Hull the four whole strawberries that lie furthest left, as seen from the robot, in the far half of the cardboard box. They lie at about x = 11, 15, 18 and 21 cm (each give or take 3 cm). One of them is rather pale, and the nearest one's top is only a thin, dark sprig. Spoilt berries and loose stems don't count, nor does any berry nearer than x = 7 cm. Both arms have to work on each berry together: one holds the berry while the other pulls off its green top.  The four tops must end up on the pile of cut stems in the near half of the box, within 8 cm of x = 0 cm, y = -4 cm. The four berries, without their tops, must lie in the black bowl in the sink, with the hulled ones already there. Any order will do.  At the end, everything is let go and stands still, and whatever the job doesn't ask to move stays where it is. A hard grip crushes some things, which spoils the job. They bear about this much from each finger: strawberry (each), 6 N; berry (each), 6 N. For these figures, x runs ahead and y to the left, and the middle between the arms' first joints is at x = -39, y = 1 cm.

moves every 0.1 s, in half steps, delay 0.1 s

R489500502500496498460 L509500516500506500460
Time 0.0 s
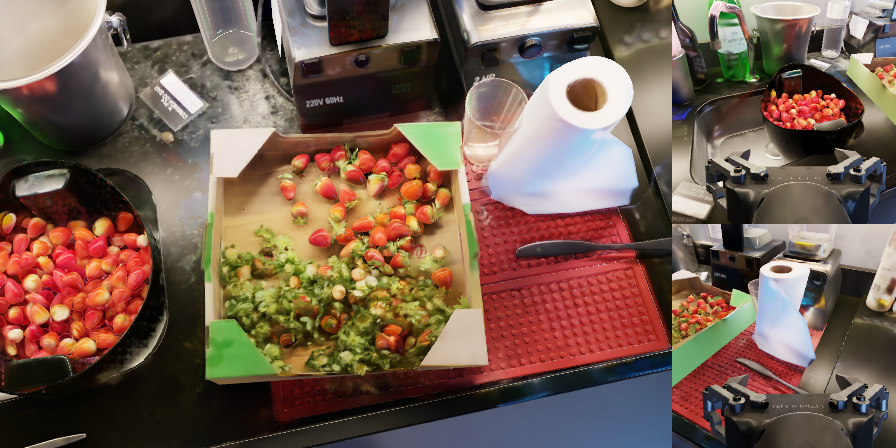C570 R605653297455558568582497557102e635617158 L384652243516557580598497483102e417620106

R477500503499492494460 L518500532498512498460
R451498508500482490460e529452529 L537498567497526497460e413448545
R432498510499474485460e538440545 L551498588495534497461e385432570
R414502510498466481464 L573502609492544498473
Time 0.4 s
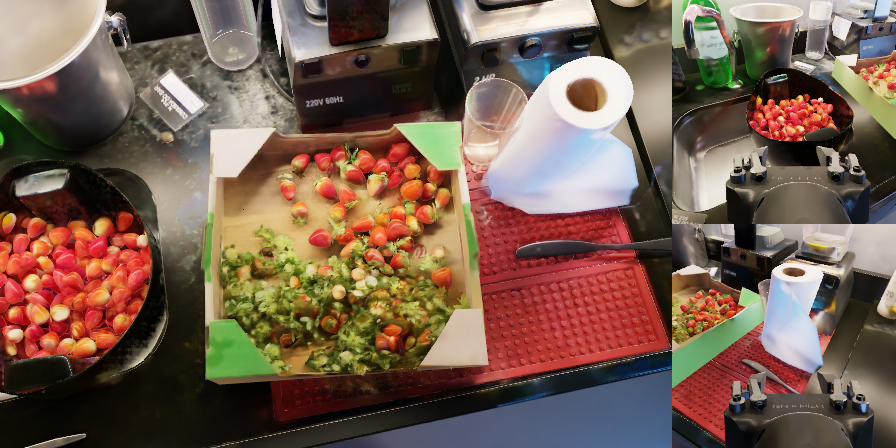C570 R598652298452560564577493564056e638613162 L390652253528558577595495470055e406615113

R401500514502460482476 L583502622492548498485
R394500510503458484490 L599504621490550500500
R394500508503458484500e538472598 L603506614489548504500
R394500506503456486500e533476603 L611508603486548509500
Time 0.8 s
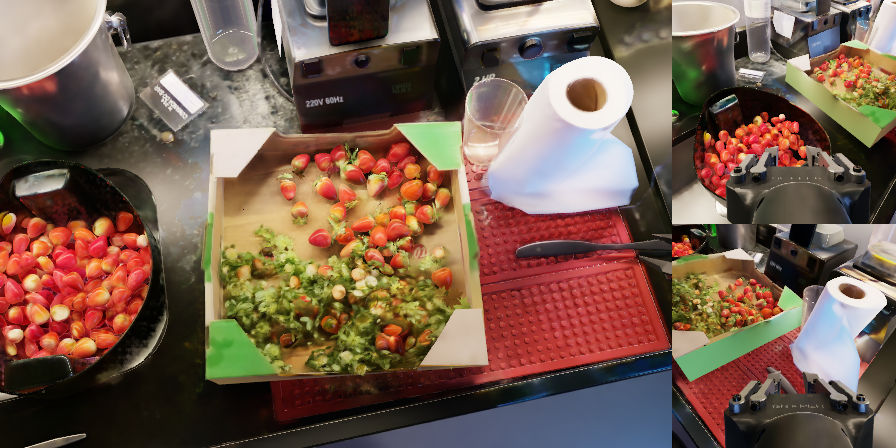C570 R579653301445566551556484581027e646607177 L409652277551562559579492440035e381606143

R394502506504456489500 L616512598483550513500
R397502505506456491500 L626514592482548517500
R397502503506456493500 L627516586483546521500
R397502503507458495500 L634518573484548527500
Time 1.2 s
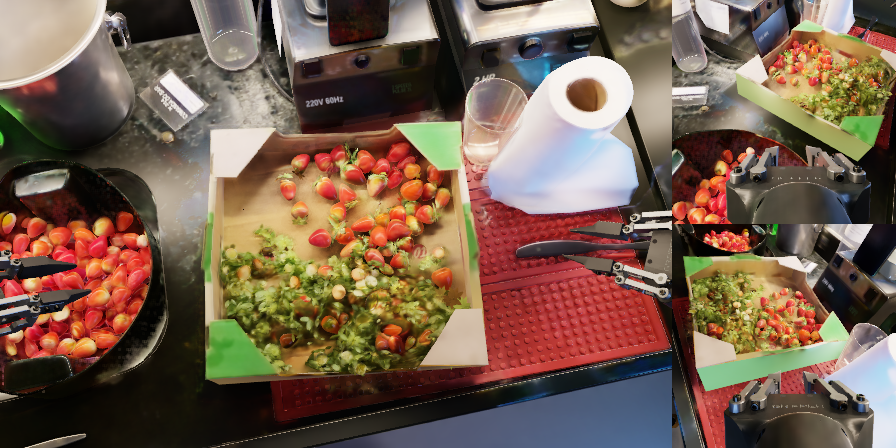C570 R558653301436569535527477594027e651604199 L435655296560574530554490416035e372597185

R400504501509458496500 L635520569485546534500
R400508497509456498500 L639522560485544540500
R398508497508456502500 L640524554489544543500e637408693
R413508498508464502500 L632536544492538539500e650414659
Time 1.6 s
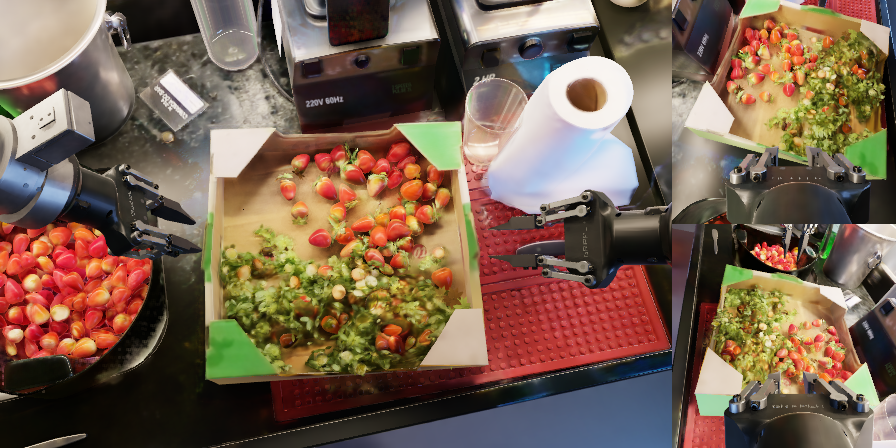C570 R537653301429568519497470595027e651602221 L464660308545589502525490404035e386586227

R427508497508470502500 L615546537496532536500
R449506497505480503500 L589554525497520526500
R467506499503486503500 L572552517499512516500e596484559
R487506501 L539542510499504506500e559484529
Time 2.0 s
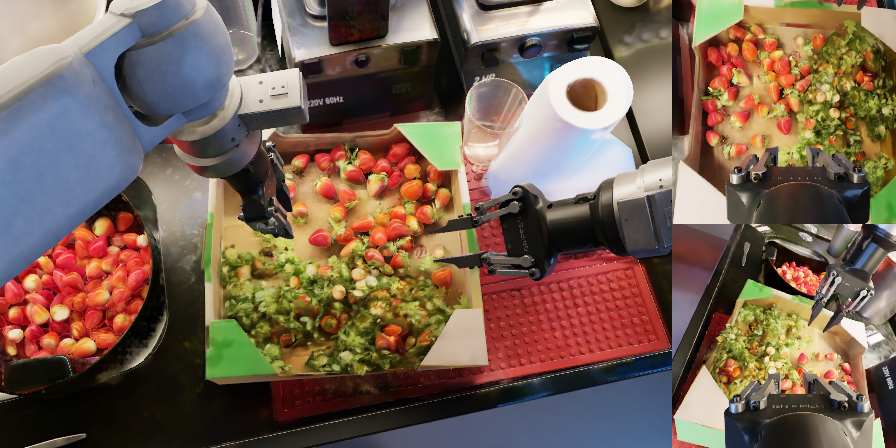C570 R524654301425566508479465591027e647601236 L488670313524597492507490401035e413576251

R496504501 L521528507
L502512509
L504506501
hold
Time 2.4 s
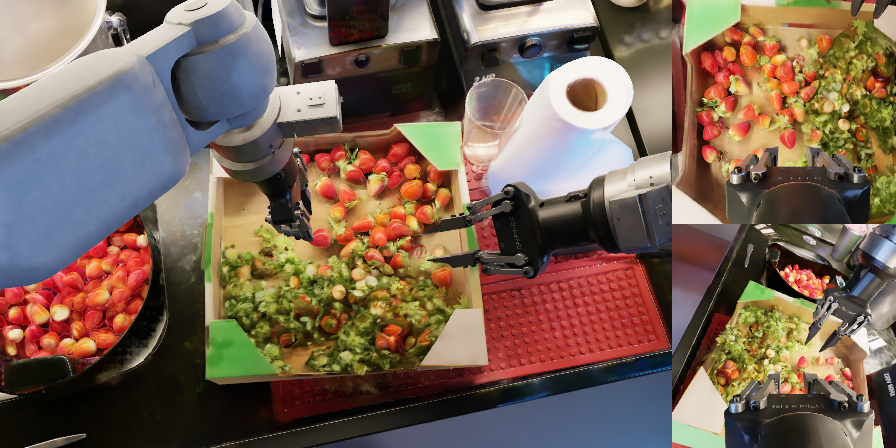C570 R523654301425566507477464591027e647601238 L492675315522597492506490401035e420575255

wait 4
L502508500
L503518503
L508534502500502502500
L512546501500504500500e524502513
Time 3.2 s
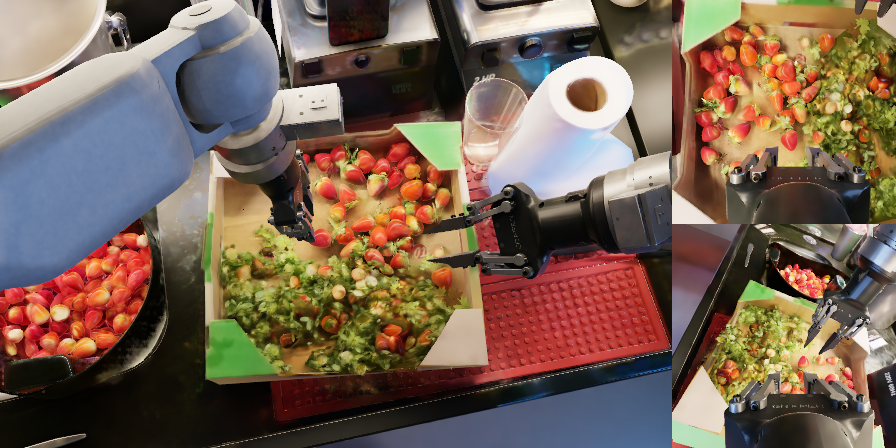C570 R523654301425566507477464591027e647601238 L492677315522597492506490401035e420576256

L513550499e524502511
L504548501
L506532501500502502481
L505522497500502502481
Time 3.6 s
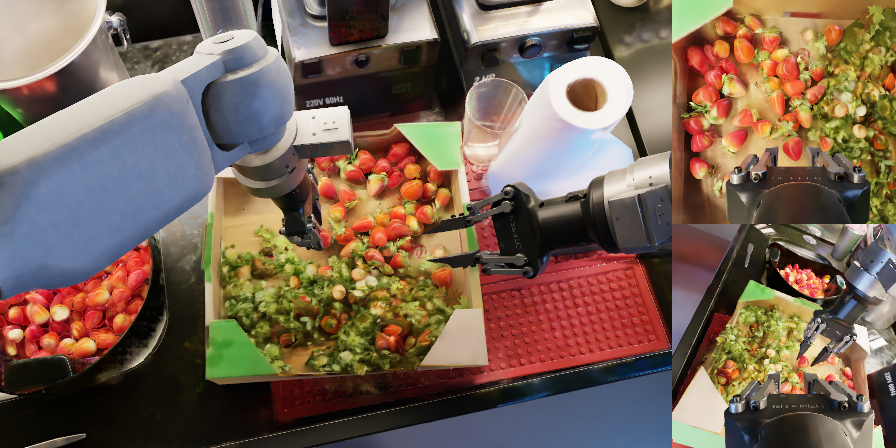C570 R523654301425566507477464591027e647601238 L495687315522597491504490401032e424578258

L502506500502500500486
hold
Le504492499
Le504492499
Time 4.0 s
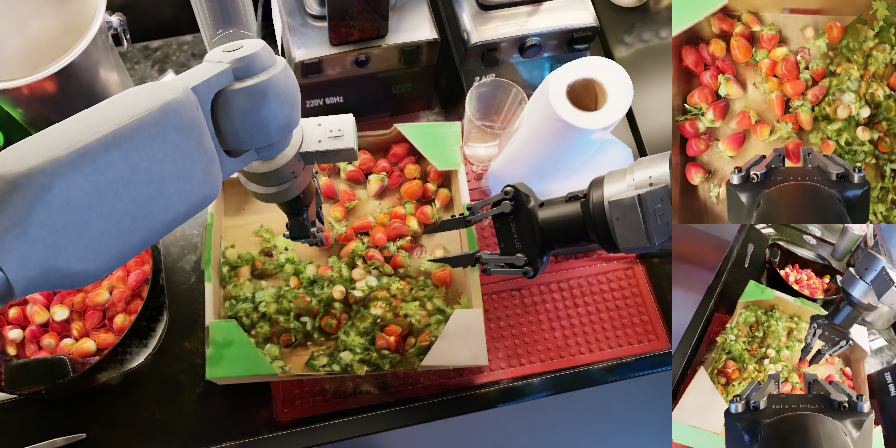C570 R523654301425566507477464591027e647601238 L495689315521597492504491401018e425579258

hold
L498492500
L498482502
R496500499 L492462500504502493500
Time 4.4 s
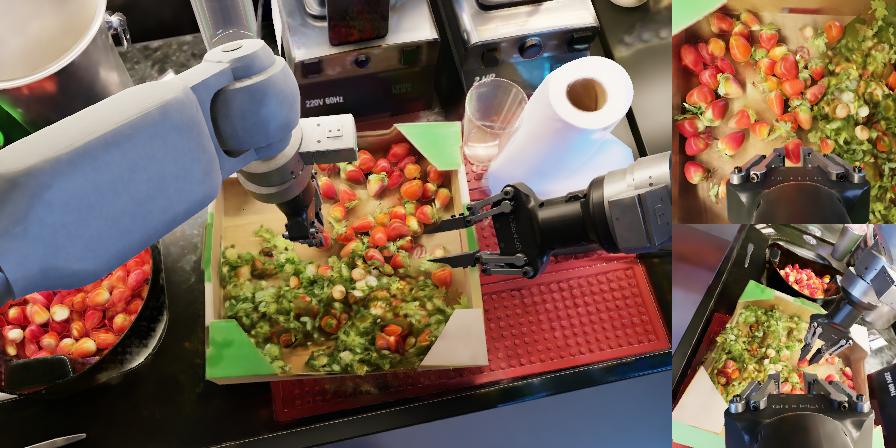C570 R523654301425566507477464591027e647601238 L495688315521597491503490401018e424578258

R490500498 L488448498509502488500
R475500495500500502500 L485440485523504470500e400464430
R460502487499498506500 L493438466534508456500e362482397
R443506482496496507500 L482450439547510442500
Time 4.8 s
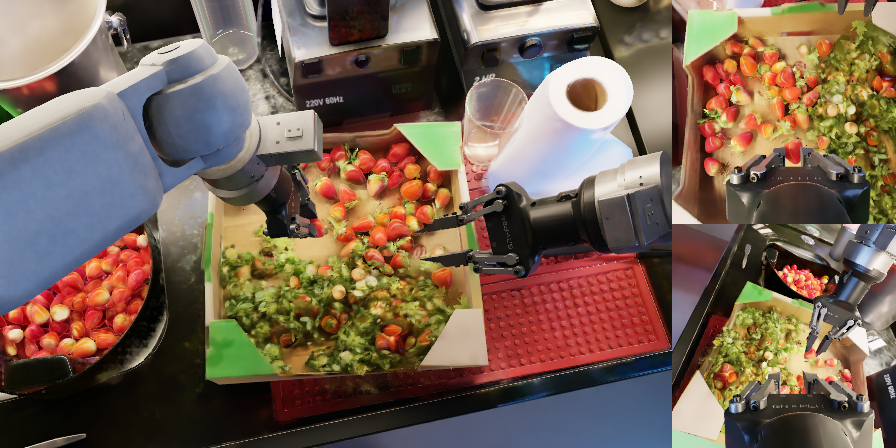C570 R520655301424565507478464591027e646601240 L493677315536593503501503400018e410575247

R435508480496496507500 L497460420558514430500
R428512481499496506500e476486548 L501476410552512437500
R428514481498496508500e473484551 L508486416544508448500
R436516484499494506500 L510488443528506463500
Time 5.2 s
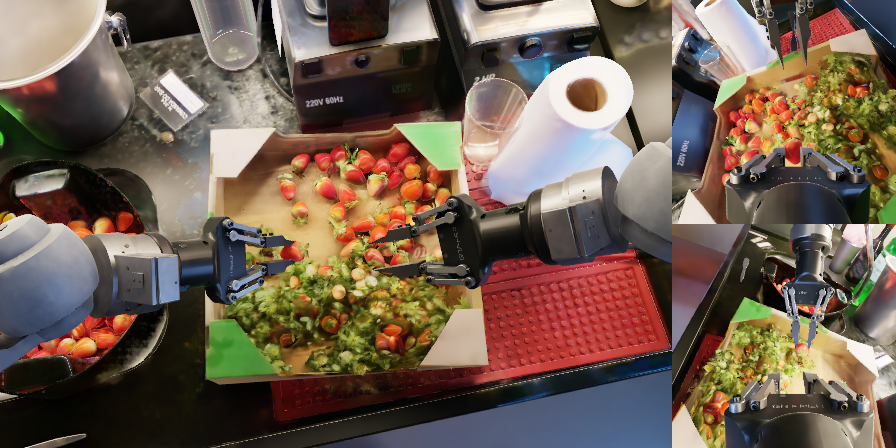C570 R507657298421561505479465591027e642601248 L489669304571562532503543410018e380586217

R443520488499496506500 L502498464515502477500
R457518493499498506500 L504492489509500488500
R469516493 L499500494
R484506499 L502496498
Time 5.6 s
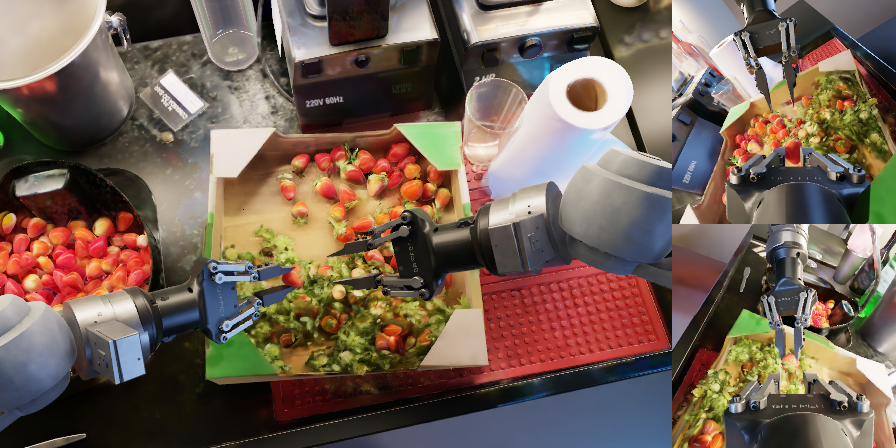C570 R496660296419558503478465591027e637600256 L490668298580548537508552415018e375593206

R494502499e494490507
Re498490502
R498496502
R498494502
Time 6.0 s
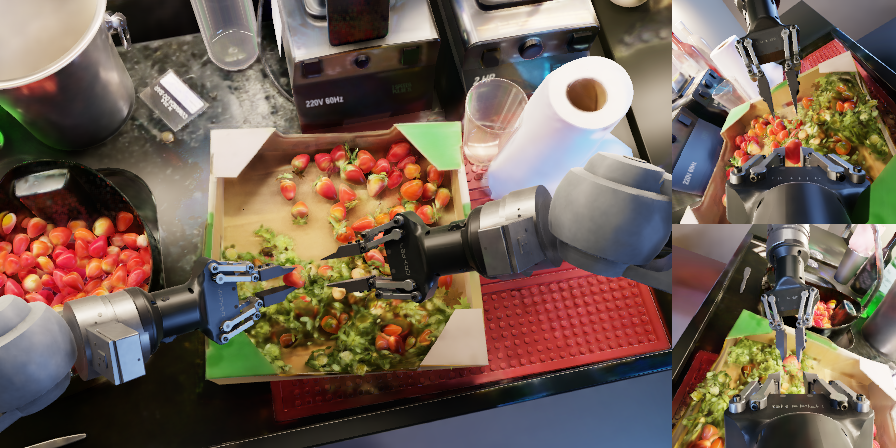C570 R495661296419558502478465591027e636599257 L490668298580547537508552415018e375593206

R500496502
R500496502
R500496502
hold
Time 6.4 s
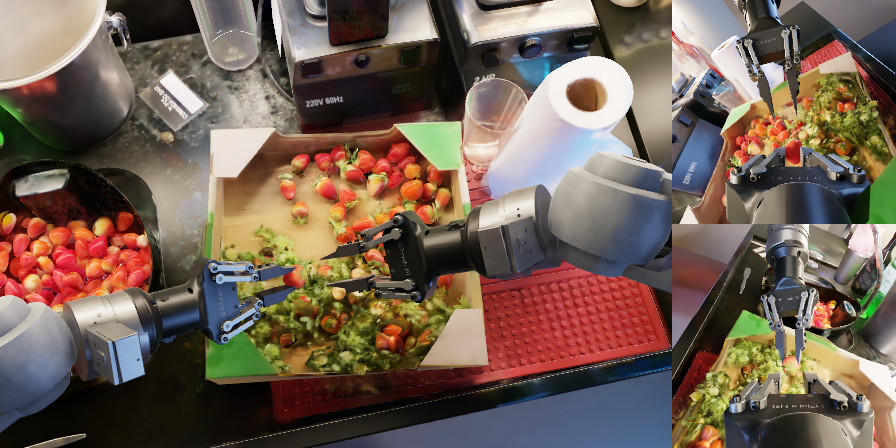C570 R495661296418558502478465591027e636599258 L490668298580547537509551415018e375593206

hold
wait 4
R496506501
R489510502
R482518498
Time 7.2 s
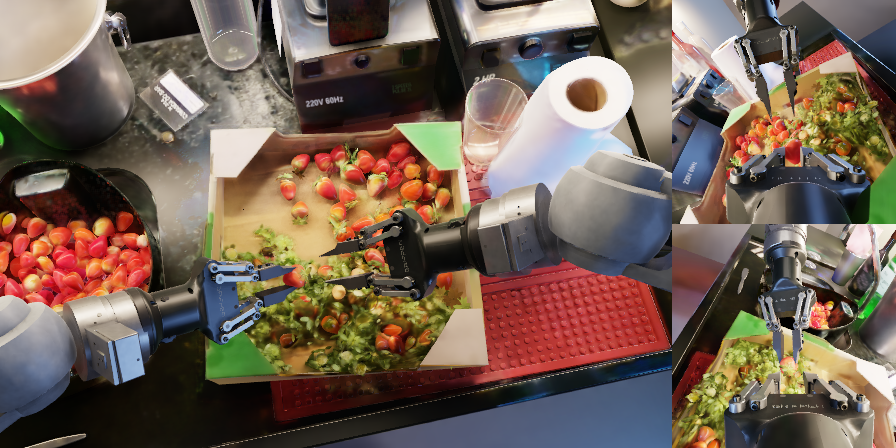C570 R495661297418557503479464591027e636599258 L490667298580547537509551415018e375593206

R478524495
R480524496
R482522496e481488523
R488516498498498500484e486484516
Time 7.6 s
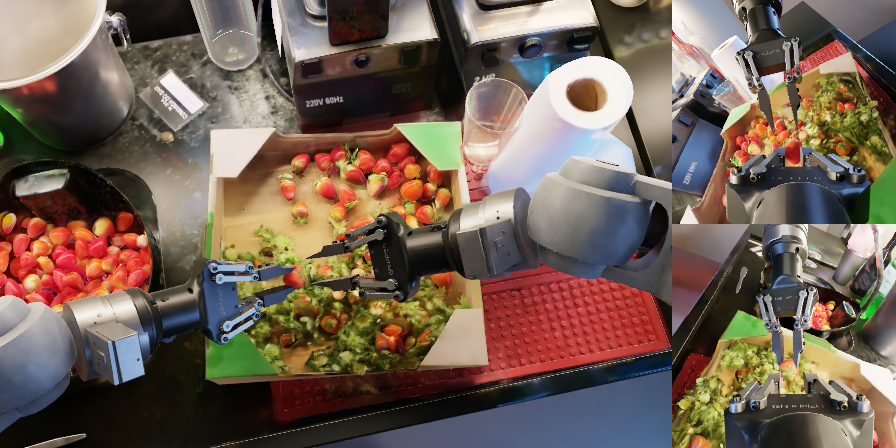C570 R491664297418557503479464591027e633600261 L490667298580547537509551415018e375593206

R495508497498498500484
R500504500500500500488
hold
hold
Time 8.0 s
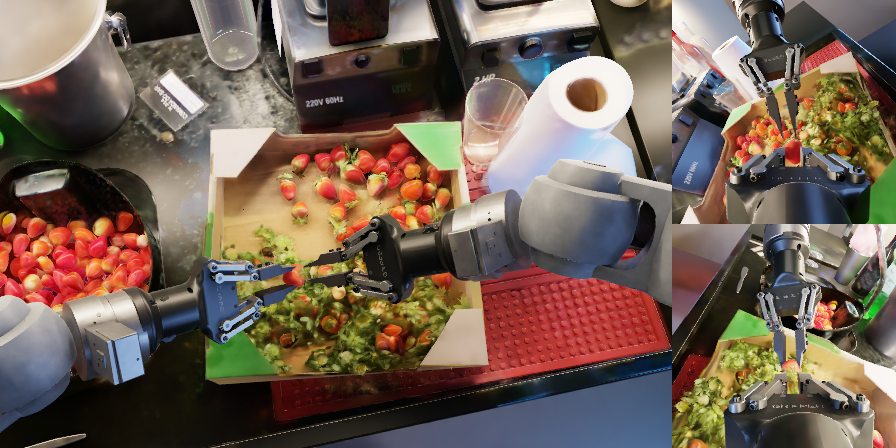C570 R490665296418557502478465591013e632598263 L490667298580547537509552415018e375593206

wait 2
R502500498
R506498499
R515492499 L496500501500500502500
R518488500 L492498500501502504500
R521484498 L462492504505504515500
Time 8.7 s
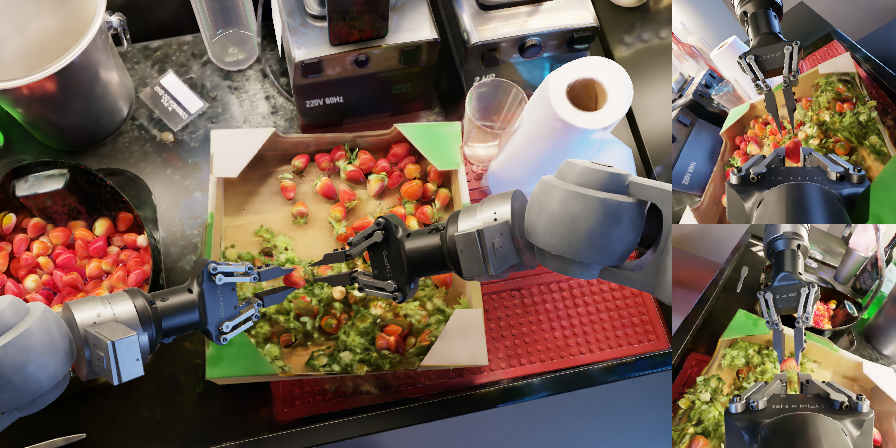C570 R491664297418557503479465591013e633598262 L490667297580548536508551415018e375593205

R520482494 L435490507507506524500
R520492492501500496500 L396482509511510537500
R516504491502502490500 L368480507512514550500
R507528487504504480500 L347478508513518554500
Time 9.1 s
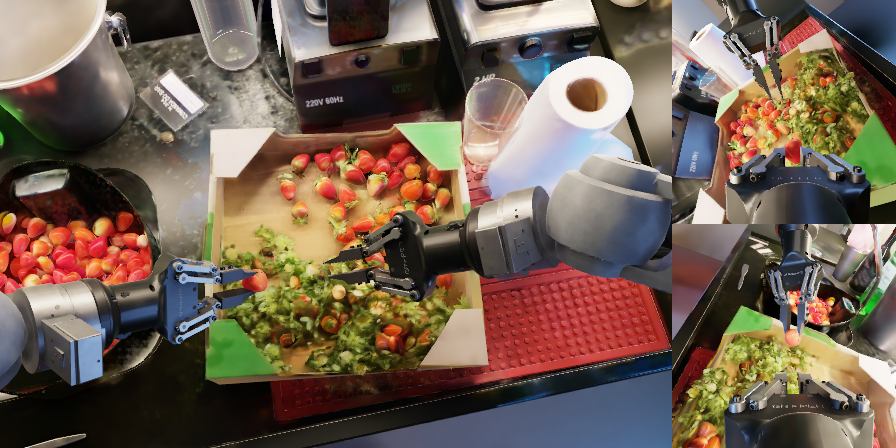C570 R496663297419559504479465591013e635597259 L474666296571563532489555417017e373589199

R499546484505506475500 L345484500511522555500
R482558480505506475500 L342498495509524555500
R473564484505508475500 L345508488507526555500
R468556487504504480500 L360538485504526550500
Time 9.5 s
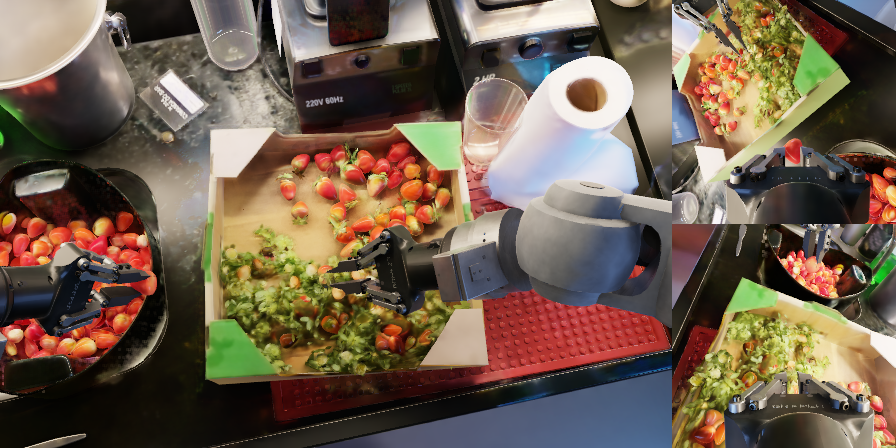C570 R495673297432572513479464591013e631596264 L443666294545585526452548427017e373586191

R470544489501500488500e449486548 L377558482501524545500
R479528493e465484531 L410580481497518532500
R490516500 L437588487498512520500e497524505
R496506501 L465578491498506510500e496524507
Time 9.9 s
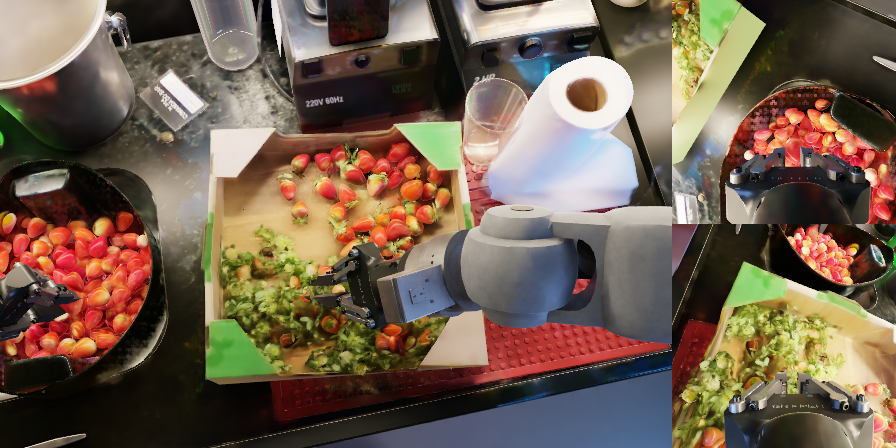C570 R491680295437577514478465591013e622594273 L420678291523595521429531437017e372586190

L484558497
R498502498e493482503 L496532501
R499502496e493478505 L498520500
L499506504
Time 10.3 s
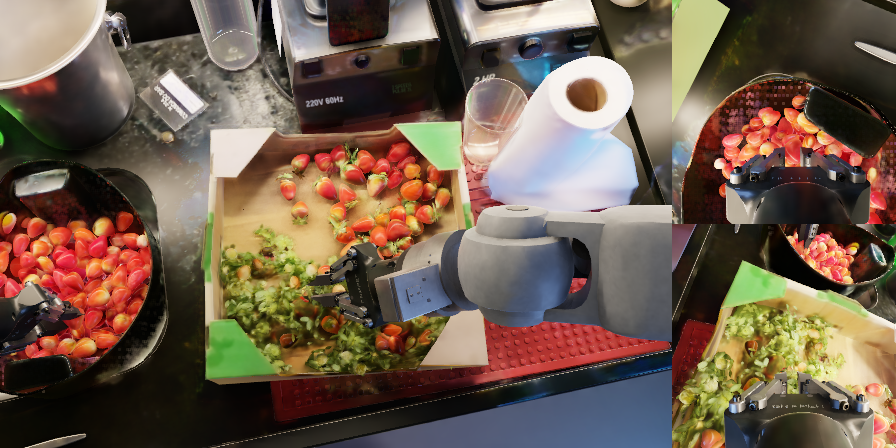C570 R490681295437577514478465591013e621593273 L417689289521596520427529438017e372589191

L497504503
L497502503
hold
hold
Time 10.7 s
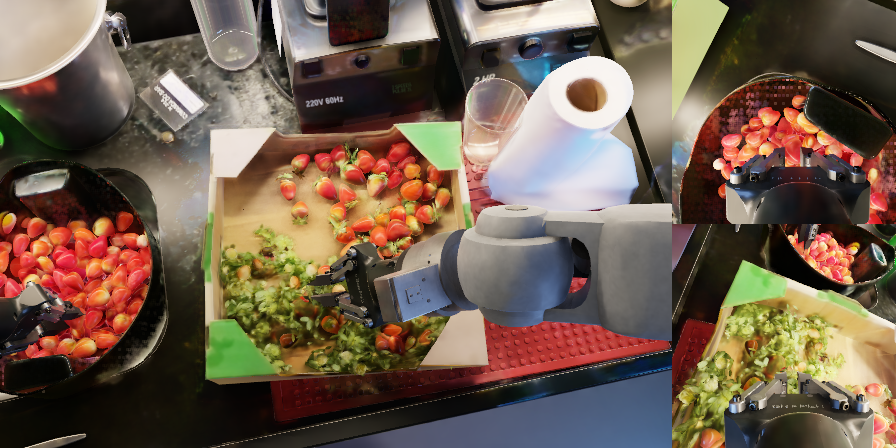C570 R490681295437577514478465591013e621592274 L417690289521596520427529438017e372589191

hold
hold
hold
hold
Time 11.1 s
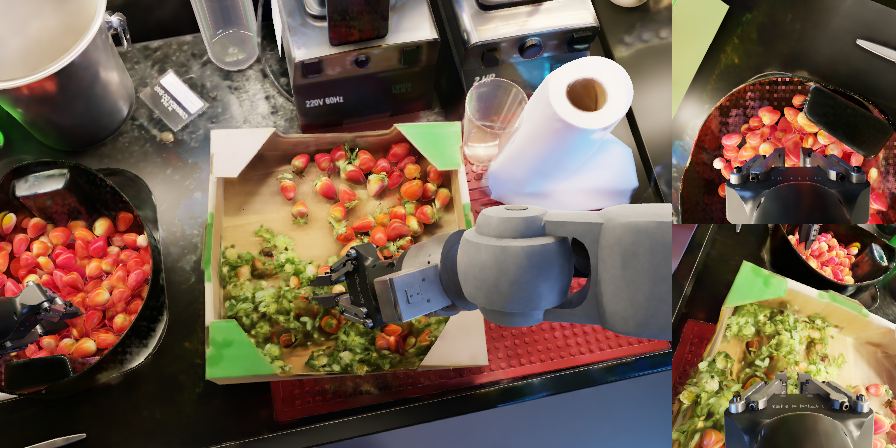C570 R490681295437577514477465591013e621591274 L417690289521596521427529438017e372589191

hold
R500500500500500500516 L500498500500500500515
R500498500500500500516 L500498500500500500515
R509490498500500500512 L498486498500500500511
R515482497 L495474495
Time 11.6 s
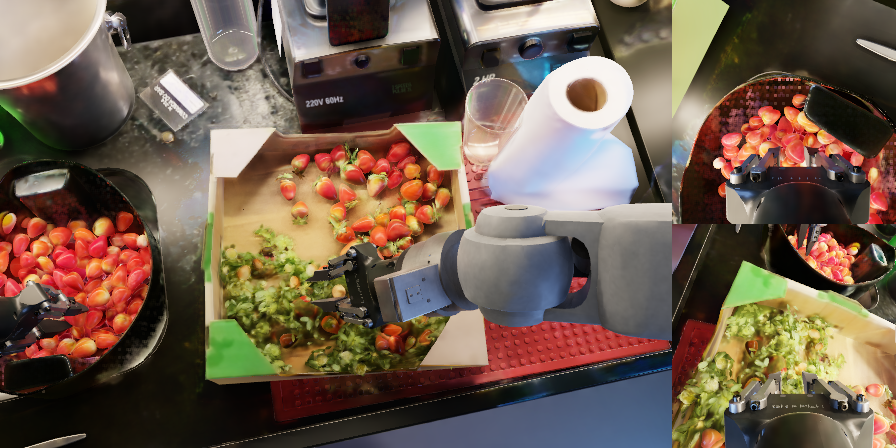C570 R490681295437577514478465591026e621591273 L417689289521596520427529438030e372589191

R534464495499498504500e535472462 L504444499500502500500
R548450494e551472443 L514422503500504502500
R567440504498498508500 L541402521503514507500
R573436505498496512500 L563396530504520511500
